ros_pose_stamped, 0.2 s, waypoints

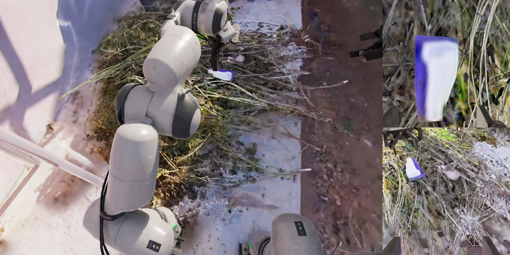R 688 -382 422, 34 67 -66, 89 -46 0, 89. L 743 94 233, -6 -3 -100, -100 -2 6, 89. Camera 70 -1 923, 41 19 -89, 21 -97 -11
right_pose: {position: {x: 0.6876, y: -0.3819, z: 0.4218}, orientation: {x: -0.778, y: -0.476, z: -0.351, w: 0.214}}
right_gripper: {position: 0.0892}
left_pose: {position: {x: 0.7428, y: 0.0943, z: 0.2332}, orientation: {x: 0.714, y: -0.700, z: -0.010, w: 0.031}}
left_gripper: {position: 0.0887}

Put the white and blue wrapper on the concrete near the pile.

left_pose: {position: {x: 0.7436, y: 0.0890, z: 0.2203}, orientation: {x: 0.713, y: -0.700, z: -0.010, w: 0.031}}
left_gripper: {position: 0.0892}
